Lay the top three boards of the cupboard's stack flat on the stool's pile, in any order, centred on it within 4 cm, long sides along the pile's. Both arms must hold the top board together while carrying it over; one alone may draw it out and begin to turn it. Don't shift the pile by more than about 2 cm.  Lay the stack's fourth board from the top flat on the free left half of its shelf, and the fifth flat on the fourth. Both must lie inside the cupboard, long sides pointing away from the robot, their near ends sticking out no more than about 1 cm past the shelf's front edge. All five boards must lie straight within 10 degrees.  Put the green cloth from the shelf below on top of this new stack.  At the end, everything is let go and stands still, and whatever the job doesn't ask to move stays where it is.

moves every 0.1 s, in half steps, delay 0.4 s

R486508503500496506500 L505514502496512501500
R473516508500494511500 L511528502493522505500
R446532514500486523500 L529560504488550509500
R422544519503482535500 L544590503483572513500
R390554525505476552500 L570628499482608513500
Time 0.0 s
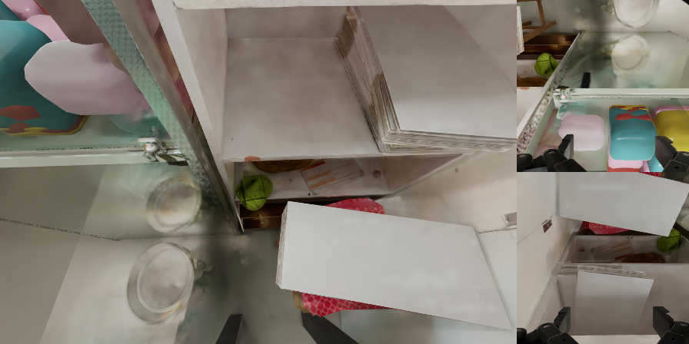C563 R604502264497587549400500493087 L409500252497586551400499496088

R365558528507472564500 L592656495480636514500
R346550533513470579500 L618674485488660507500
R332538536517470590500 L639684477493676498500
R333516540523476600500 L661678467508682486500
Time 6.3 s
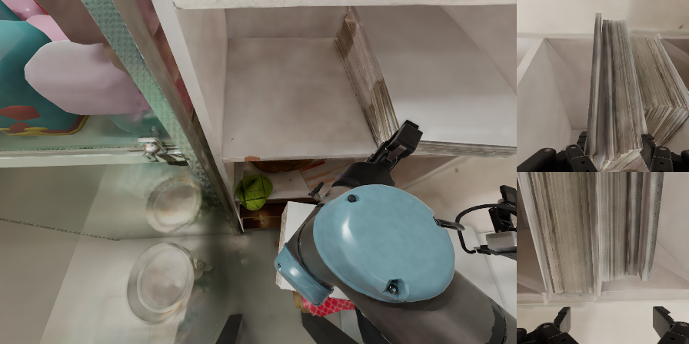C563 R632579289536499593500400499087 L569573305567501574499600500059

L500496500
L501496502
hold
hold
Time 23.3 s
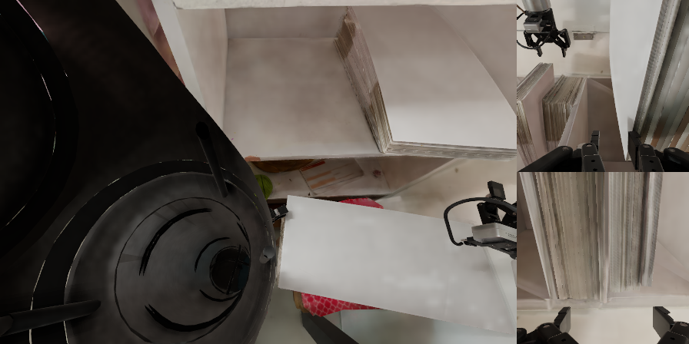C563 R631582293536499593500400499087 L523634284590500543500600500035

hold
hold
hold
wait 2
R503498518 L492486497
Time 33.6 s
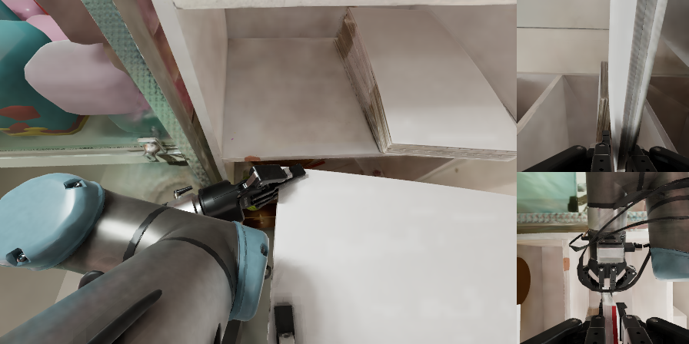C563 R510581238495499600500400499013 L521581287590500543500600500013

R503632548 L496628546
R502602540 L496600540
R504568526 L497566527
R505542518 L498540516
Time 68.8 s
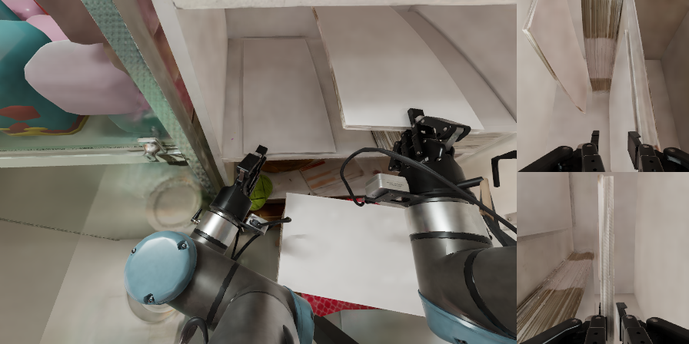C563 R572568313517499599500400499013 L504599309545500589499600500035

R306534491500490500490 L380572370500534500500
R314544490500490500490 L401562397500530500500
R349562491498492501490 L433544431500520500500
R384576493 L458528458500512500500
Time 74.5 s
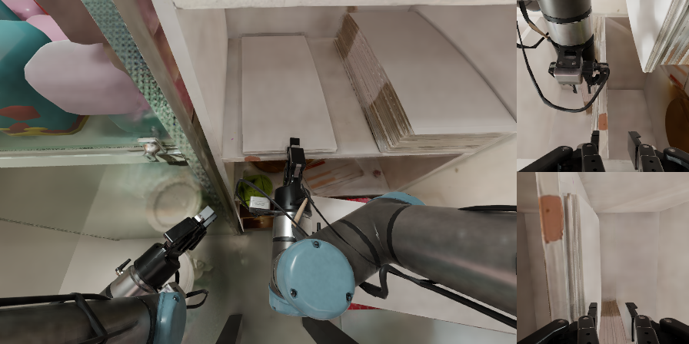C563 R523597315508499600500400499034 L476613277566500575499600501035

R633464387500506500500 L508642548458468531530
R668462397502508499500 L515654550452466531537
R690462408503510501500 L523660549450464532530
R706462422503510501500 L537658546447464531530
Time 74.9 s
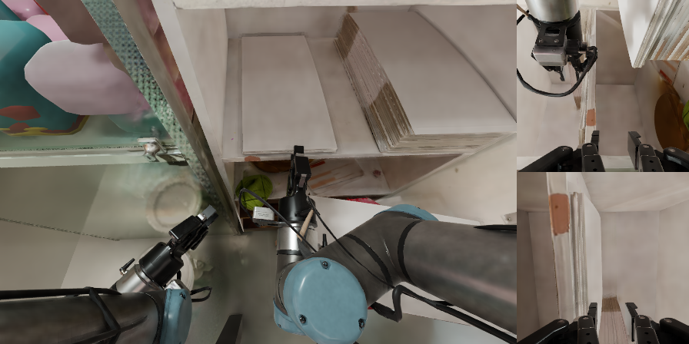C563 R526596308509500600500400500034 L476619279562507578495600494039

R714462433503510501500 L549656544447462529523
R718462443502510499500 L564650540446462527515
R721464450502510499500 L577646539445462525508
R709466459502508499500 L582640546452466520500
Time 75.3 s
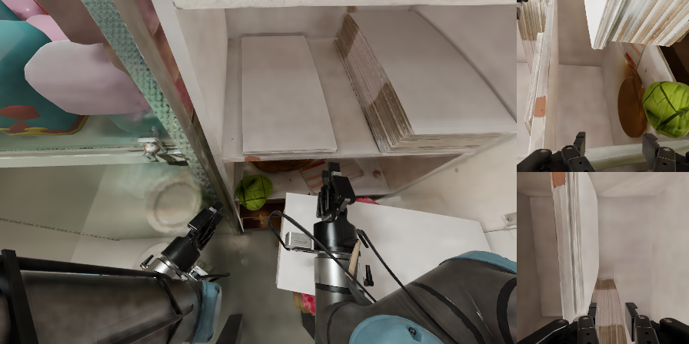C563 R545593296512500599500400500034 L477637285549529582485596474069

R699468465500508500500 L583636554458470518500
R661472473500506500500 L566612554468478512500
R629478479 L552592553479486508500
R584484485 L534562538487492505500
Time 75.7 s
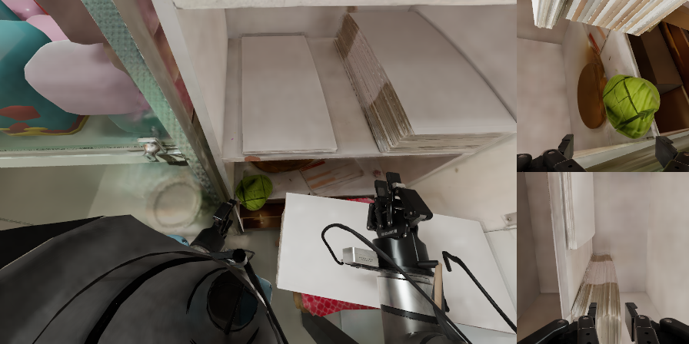C563 R571589289516500599500400500034 L484655291532553579481585451088

R550488492 L521538526493496503500
R526492494 L512520515
R512494498 L505510509
R506496500 L503504503
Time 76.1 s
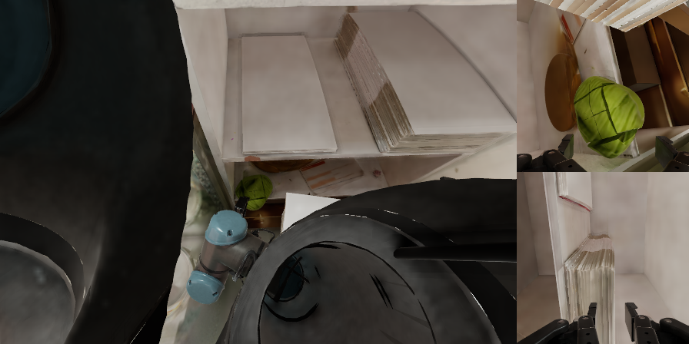C563 R592586286519500598500400500034 L492670297520565573482576437088

R503496501
R501496502
hold
hold
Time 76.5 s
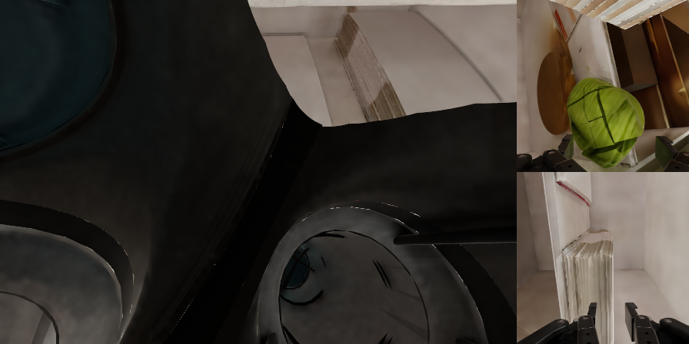C563 R596585285519500598500400500034 L494673299519567572482574435088

hold
hold
hold
hold
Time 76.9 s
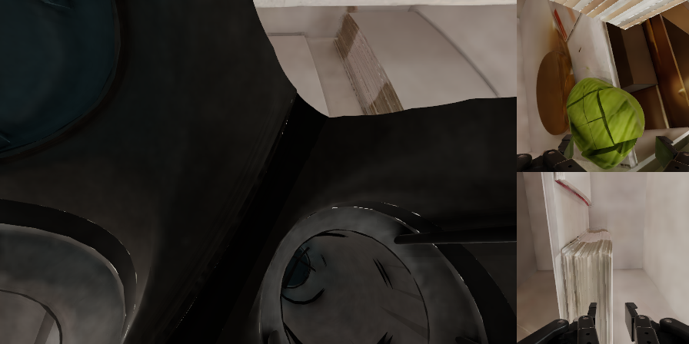C563 R597585285519500598500400500034 L494673300519567572482574435088

hold
L505512513
L509522524
L515536539
L518548547
L516548547
L515546546
L510534532500500500460
L506522521500500500460
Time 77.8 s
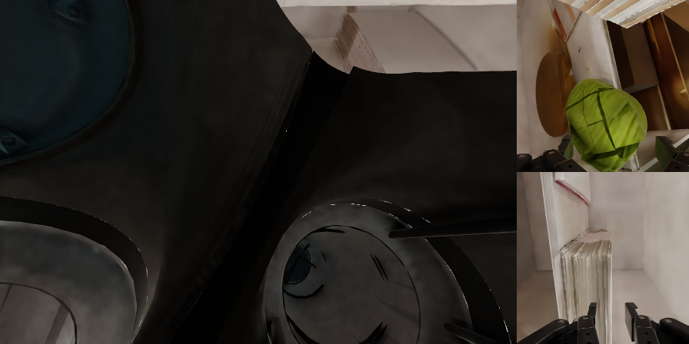C563 R597585285519500598500400500034 L495675302519567572482574435088

L502512512500500500460
L502506506
L501504502500500500460
L500502500500500500460
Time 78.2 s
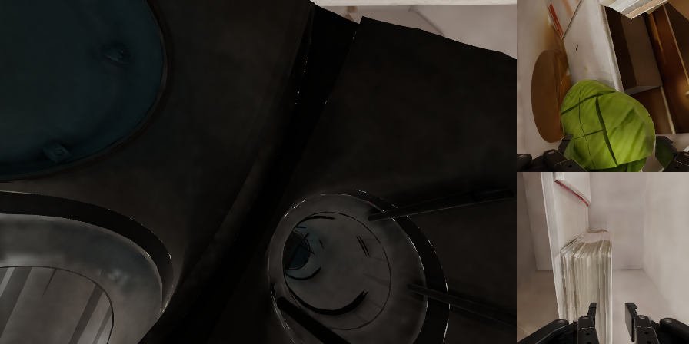C563 R596585285519500598500400500034 L497680307519567572482574435088

L500502500500500500460
L500500500500500500460
L496488491500500500460
L495476482500500500471
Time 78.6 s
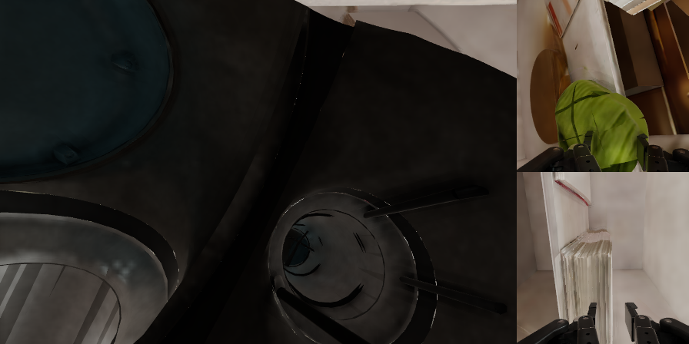C563 R597585285519500598500400500034 L498682308519567572483574435048

L490456469502500499471
L491436459504502499473
L486410441506504498476
L482388425509506496477
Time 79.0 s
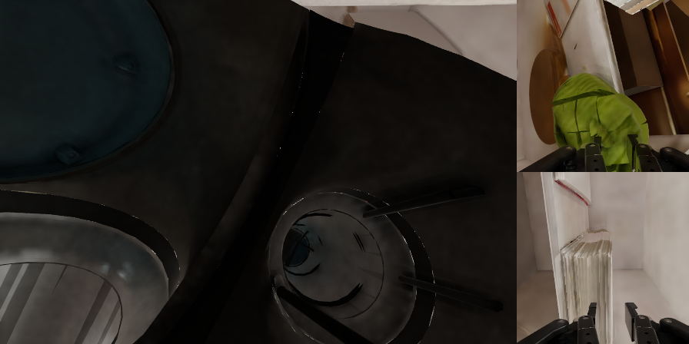C563 R597585285519500598500400500034 L497682308519567572482574435028

L477364412518510495478
L474346405525514493478
L478334408532518490490
L482324413538522488490
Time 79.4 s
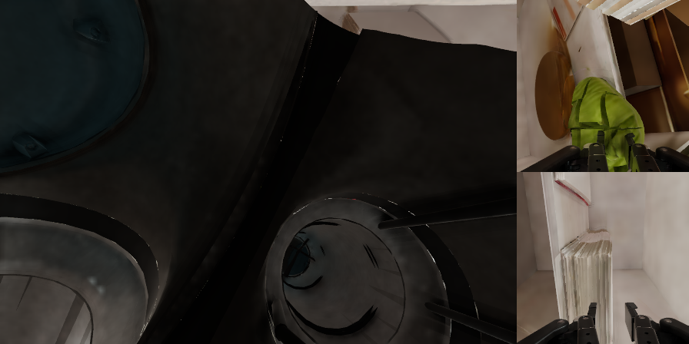C563 R597585285519500598500400500034 L496677304519567572482574436023

L493314426540520487490
L504306438537518486490
L518298451536514486490
L528294461532510488490
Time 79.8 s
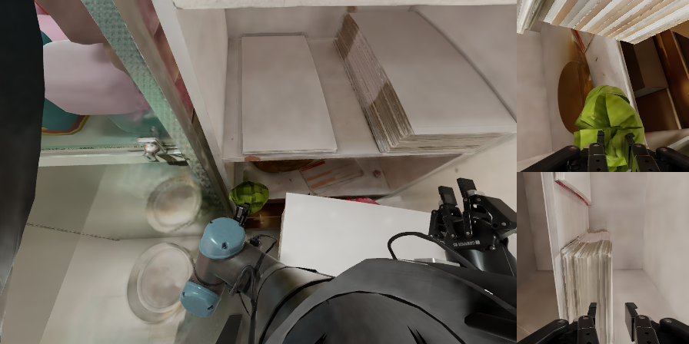C563 R597585285519500598500400500034 L493658293525559577481581444023

L538292471530508489490
L542292475525504488490
L544306481522502490490
L543318484520500490490
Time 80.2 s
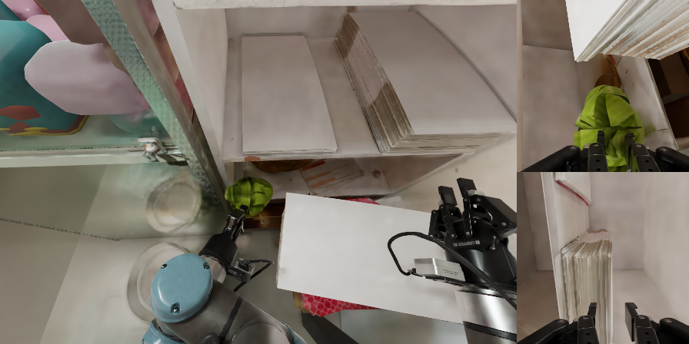C563 R597585285519500598500400500034 L493636285534545582482589458023

L536354488514500492490
L529384491513500495490
L519424493507500497490
L511452496
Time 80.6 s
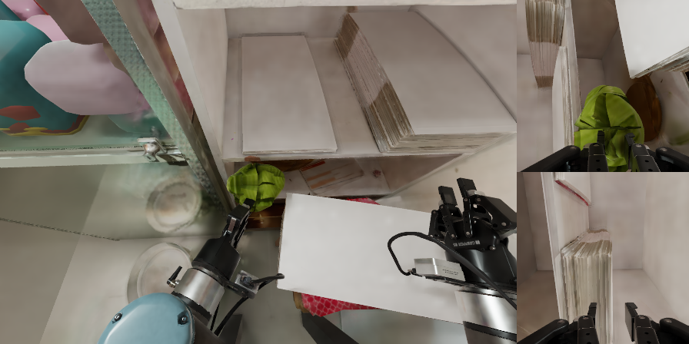C563 R597585285519500598500400500034 L498611282538534586485594469023

L505474496
L501486497
L501494497
hold
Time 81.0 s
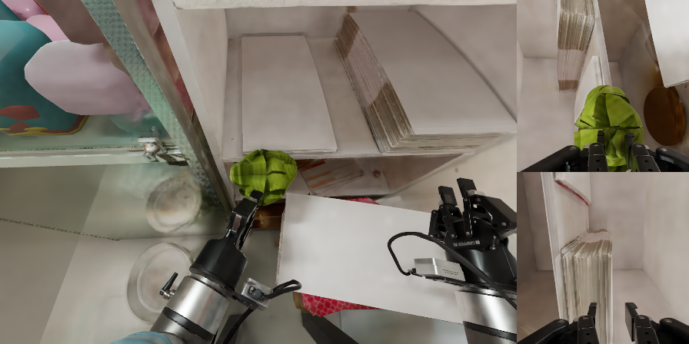C563 R597585285519500598500400500034 L502596281539529588488596474023

hold
hold
hold
hold
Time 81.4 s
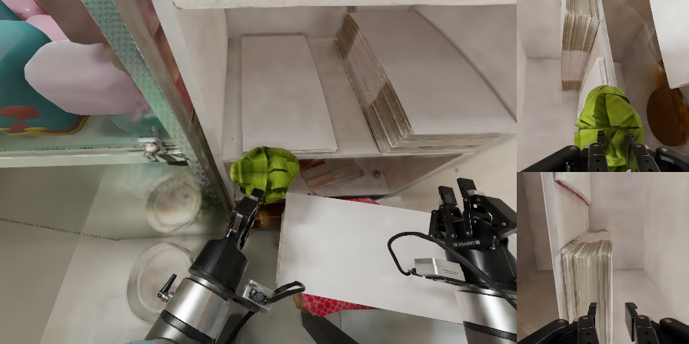C563 R597585285519500598500400500034 L502594281539528588488596475023

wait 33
L504486505502498499490
L511472511504496499490
L524442529506490498490
L537416548507486497490
L550400581509480496490
L560390612509474496490
L564406645506472498490
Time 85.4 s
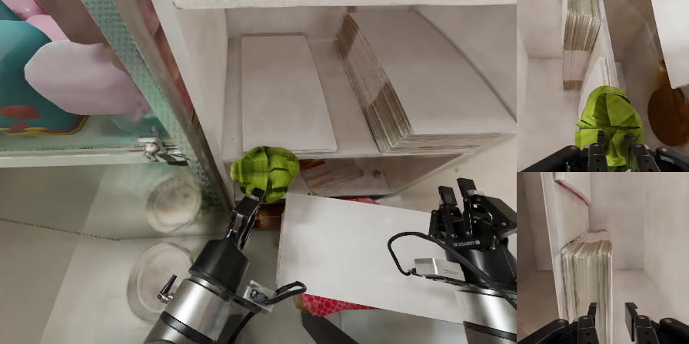C563 R597585285519500598500400500034 L503593281538527588488596475023

L562426669504472499490
L558462686496474500490
L551492697490476502490
L542526683482480503490
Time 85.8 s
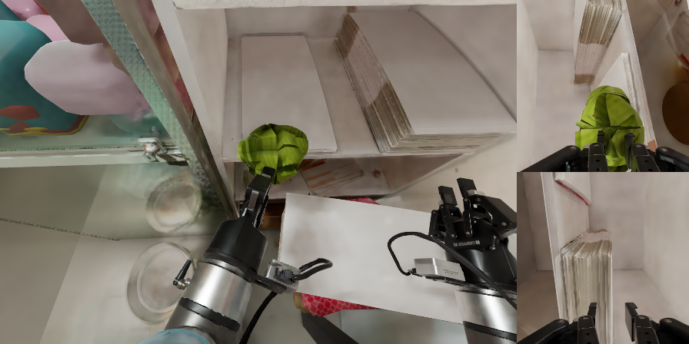C563 R597585285519500598500400500034 L508582290532524592491597478023

L533550665476482505490
L521562629474488504490
L514568598474492504490
L507564568475494503490
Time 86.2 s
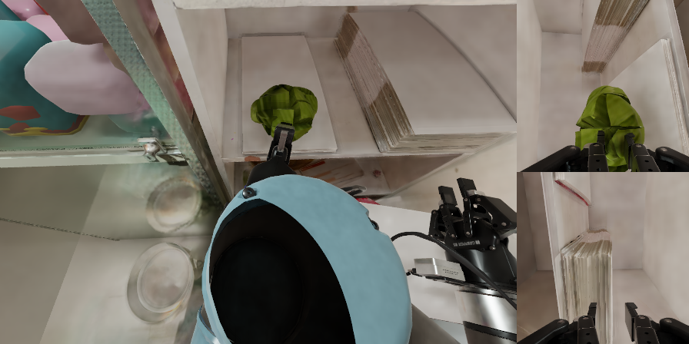C563 R597585285519500598500400500034 L516576311521524595494597476023

L503560546476496505490
L501544530482498503533
L500530517488498502533
L499518509494500500533
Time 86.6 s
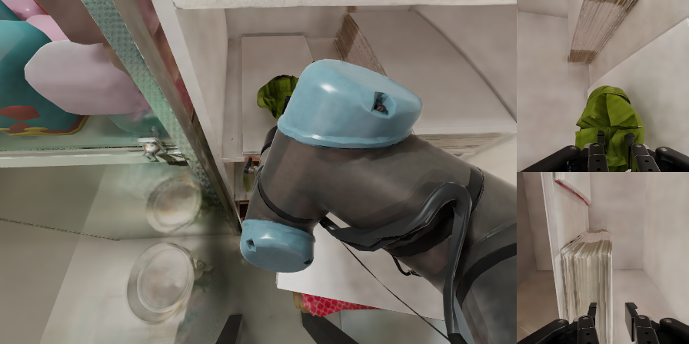C563 R597585285519500598500400500034 L519582328515534593494594466023

L500510504496500501533
L496502489498500501530
L494496474500500500513
L490488452
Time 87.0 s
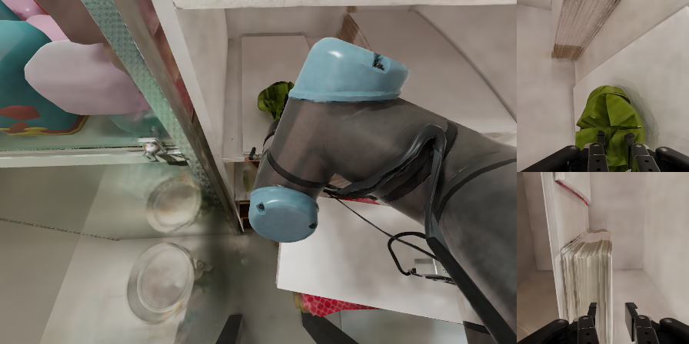C563 R597585285519500598500400500034 L519587332514541590493591459024

L488482436
L481470406502504499500
L477464383504506499500
L469454351506512500500
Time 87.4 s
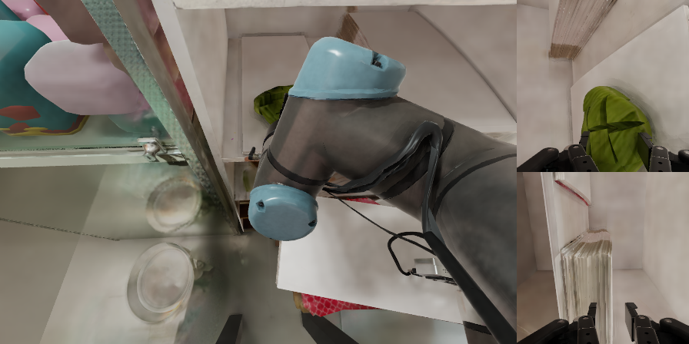C563 R597585285519500598500400500034 L519588332514543589493591458056

L462448328510514498500
L459448325512518498500
L458452328514520497500
L465462357512518498500
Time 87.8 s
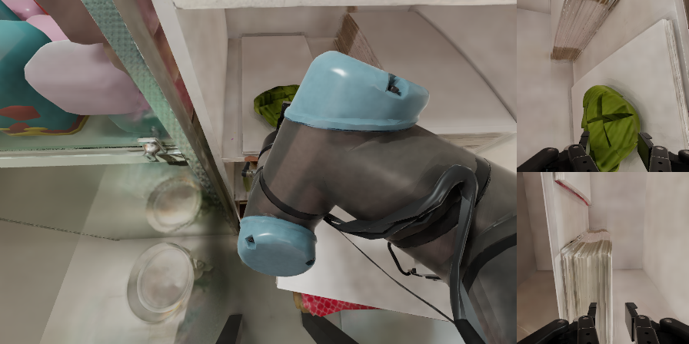C563 R597585285519500598500400500034 L517586324514542590493591458056

L472470387509516496500
L482480424507512497500
L489488455504508499500
L494494474
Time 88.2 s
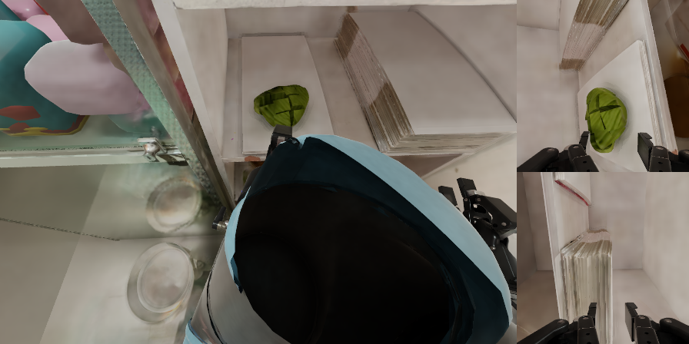C563 R597585285519500598500400500034 L512579301521538590491593463056

L498498488
L500498494
hold
hold
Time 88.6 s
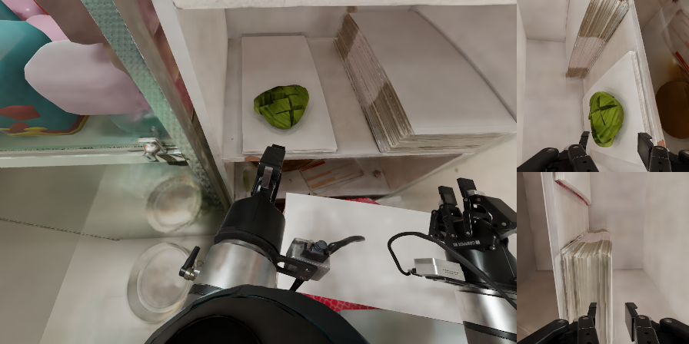C563 R597585285519500598500400500034 L510576291526535590490594467056

hold
hold
hold
hold
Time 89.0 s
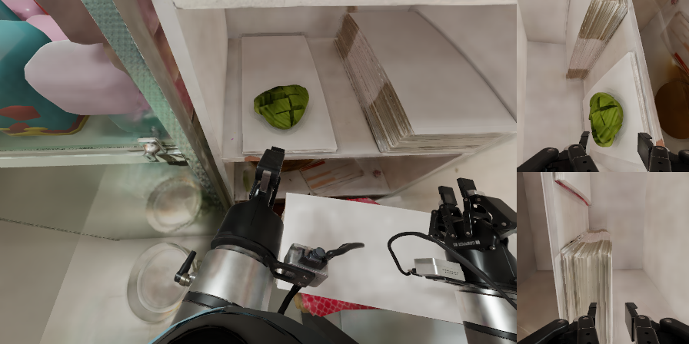C563 R597585285519500598500400500034 L509576290527535590489594467056

hold
hold
hold
hold
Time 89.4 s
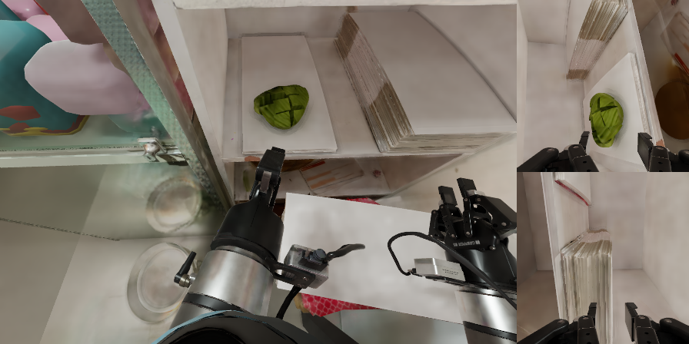C563 R597585285519500598500400500034 L510576290527535590489594467056

hold
hold
hold
hold
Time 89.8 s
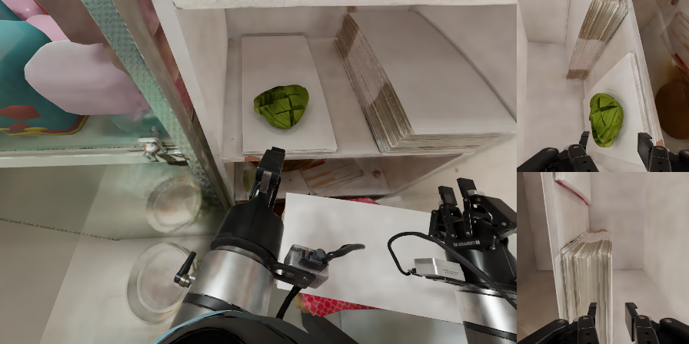C563 R597585285519500598500400500034 L510576290527535590489594467056

hold
hold
hold
hold
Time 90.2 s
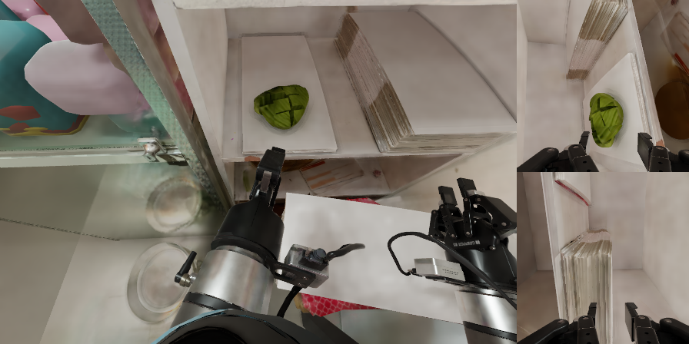C563 R597585285519500598500400500034 L510576290527535590489594467056

done
